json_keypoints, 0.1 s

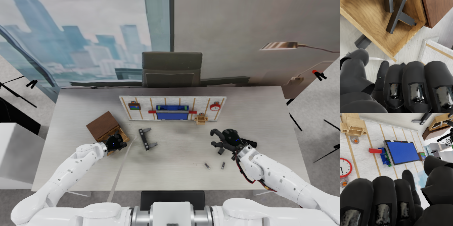R 359 -206 280, 6 85 -52, -99 -2 -15, 26, tips -19 -130 192, -9 -162 192, -19 -118 105, -9 -115 98, 5 -116 88. L 403 308 77, 10 9 -99, 71 -70 1, 27, tips -20 138 199, -13 167 193, -13 122 113, 1 121 103, 13 122 91. Camera 22 -5 1233, 45 1 -89, -2 -100 -2
{"right": {"points": [351.6, -308.7, 341.9, 381.2, -205.8, 283.1, 336.0, -206.8, 276.4], "thumb": [-18.7, -130.2, 192.4], "index": [-8.7, -161.7, 192.0], "middle": [-19.1, -117.5, 104.6], "ring": [-8.5, -115.4, 98.4], "little": [4.7, -116.2, 88.0]}, "left": {"points": [391.4, 296.9, 196.0, 420.0, 291.2, 77.2, 386.4, 324.3, 76.9], "thumb": [-19.6, 138.4, 199.1], "index": [-13.4, 167.0, 192.5], "middle": [-12.9, 121.8, 113.3], "ring": [1.4, 121.0, 102.8], "little": [13.3, 122.0, 90.5]}}

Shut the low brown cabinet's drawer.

{"right": {"points": [351.5, -308.8, 341.9, 382.5, -205.9, 283.3, 334.9, -206.9, 276.2], "index": [-8.6, -161.6, 192.0]}, "left": {"points": [374.2, 293.3, 183.9, 405.0, 286.8, 65.5, 372.6, 323.5, 65.2], "thumb": [-19.0, 139.0, 198.8], "index": [-13.0, 166.4, 192.2], "ring": [1.2, 121.0, 102.6], "little": [13.2, 122.0, 90.4]}}
